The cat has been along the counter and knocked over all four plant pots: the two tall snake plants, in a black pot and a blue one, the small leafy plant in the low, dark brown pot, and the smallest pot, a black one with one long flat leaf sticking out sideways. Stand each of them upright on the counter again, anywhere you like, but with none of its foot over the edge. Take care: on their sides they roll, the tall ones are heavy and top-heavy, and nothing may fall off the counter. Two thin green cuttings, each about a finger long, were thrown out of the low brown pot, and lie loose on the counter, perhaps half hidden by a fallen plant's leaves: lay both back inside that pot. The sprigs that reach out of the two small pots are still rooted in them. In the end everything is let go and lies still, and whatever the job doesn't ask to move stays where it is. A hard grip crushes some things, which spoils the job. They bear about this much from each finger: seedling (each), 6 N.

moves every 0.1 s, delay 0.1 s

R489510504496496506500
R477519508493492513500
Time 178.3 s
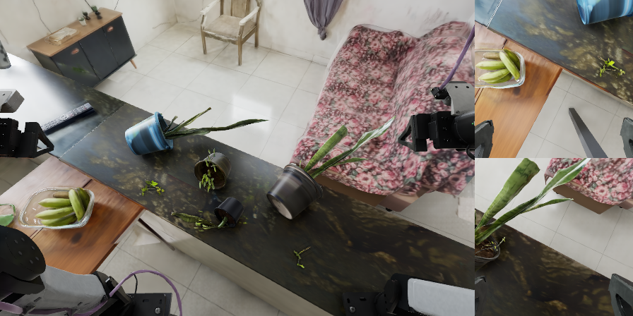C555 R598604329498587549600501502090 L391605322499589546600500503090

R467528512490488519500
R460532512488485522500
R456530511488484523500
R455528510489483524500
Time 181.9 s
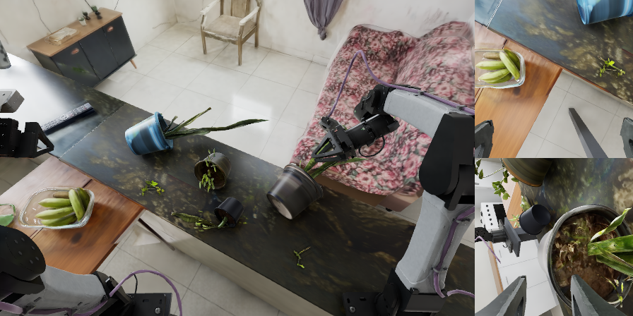C555 R553640343419555481550583525032 L391605322499589546600500503090

R492507495501499499500
R486511491
R483514489
R483510490
R487503495504501500500
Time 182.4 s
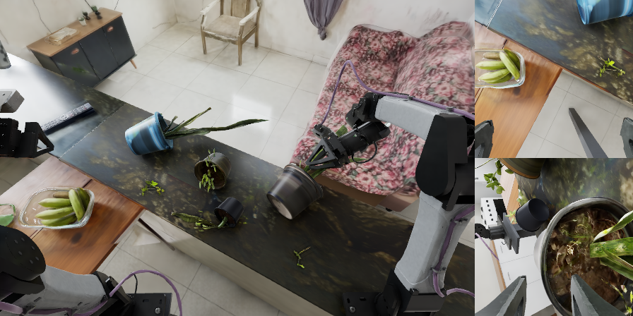C555 R549646339420555476550583523032 L391605322499589546600500503090

R489499497505501500500
R492498499505501500500
R493499498504502500500
R494498498504502500500
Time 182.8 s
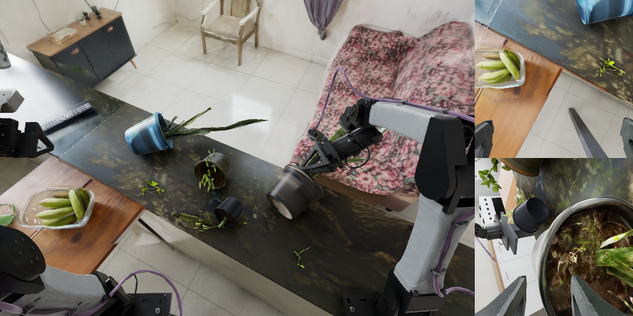C555 R546648338420555476550583525032 L391605322499589546600500503090

R493498497504502500500
R493498497504502500500
R493499497503502500500
R495497499503502500500
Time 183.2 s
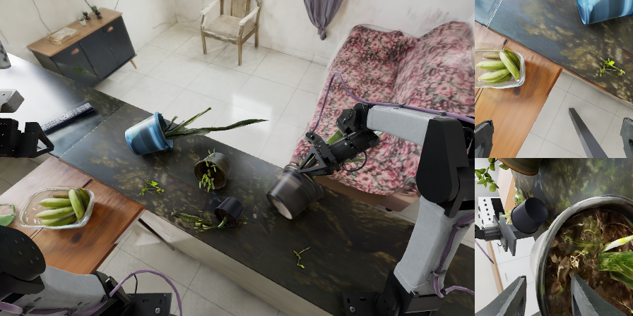C555 R544650336420555477550583525032 L391605322499589546600500503090

R497495500503501500500
R498494501503501500500
R499494500503501500500
R499494500503501500500
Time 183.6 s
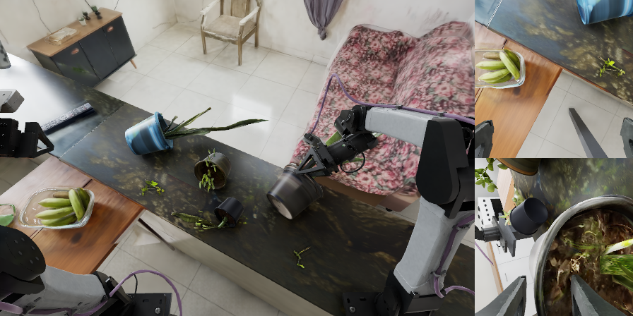C555 R544650336420555477550583525032 L391605322499589546600500503090

R499494500503501501500
R499494500503501500500
R499496500502501500468
R499499500501501500468
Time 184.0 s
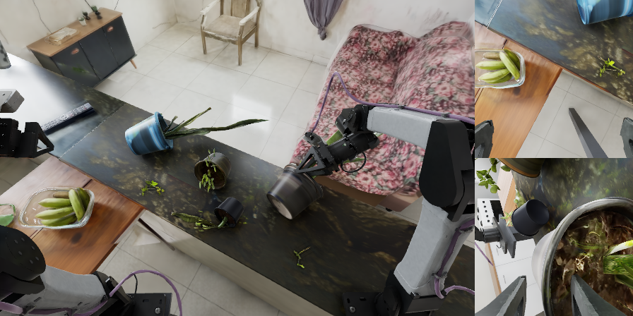C555 R544649336420557479551582527013 L391605322499589546600500503090

R499500500500500501488
R500499498499500500492
R501499498499500500492
R501499498499500500492
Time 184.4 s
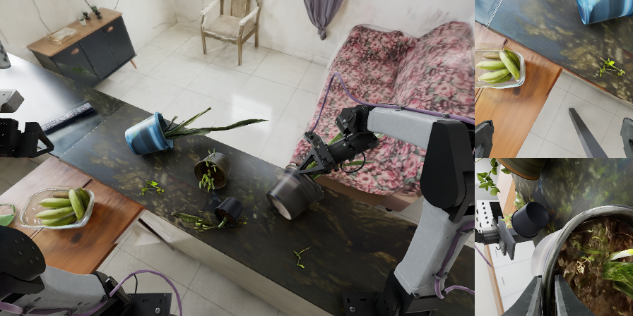C555 R543649337419556480550582527009 L391605322499589546600500503090

R501499498
R501499498
R501499498
R500499498
R500499498
R500499498
R500499498
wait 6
R497482495505500494492
R492464492511500488492
R488452491517500482492
R485443495521501482492
R482444501523503486492
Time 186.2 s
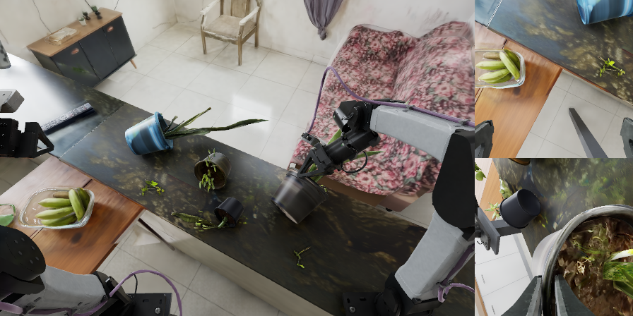C555 R542643331434573483564566538009 L391605322499589546600500503090

R480449504523504488492
R479460508524504488492
R479467513527504487492
R479473518530504487492
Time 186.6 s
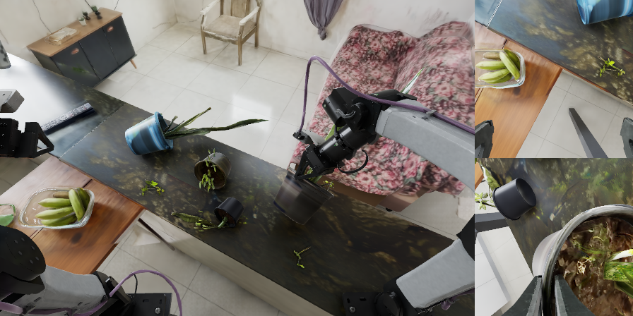C555 R538637324451586491574547548009 L391605322499589546600500503090

R480477521532504487492
R480480526535505487492
R479481531537505488492
R478481535540505488492
